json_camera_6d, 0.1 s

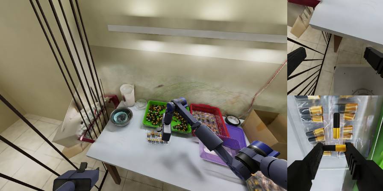R 140 275 803, -1 76 65, 12 -65 75, 29. L -282 386 605, 0 21 98, 100 -2 0, 82. Base. Camera 766, 1 -75 -66
{"right": {"position": [0.140, 0.275, 0.803], "rotation": [-0.992, -0.089, 0.084, 0.122, -0.646, 0.753], "gripper": 0.029}, "left": {"position": [-0.282, 0.386, 0.605], "rotation": [-0.017, -0.977, 0.215, 1.000, -0.017, -0.001], "gripper": 0.082}, "base": [0.000, 0.000, 0.000]}

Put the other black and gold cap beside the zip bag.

{"right": {"position": [0.142, 0.280, 0.808], "rotation": [-0.992, -0.088, 0.087, 0.124, -0.646, 0.753], "gripper": 0.000}, "left": {"position": [-0.282, 0.386, 0.605], "rotation": [-0.016, -0.977, 0.215, 1.000, -0.017, -0.001], "gripper": 0.082}, "base": [0.000, 0.000, 0.000]}
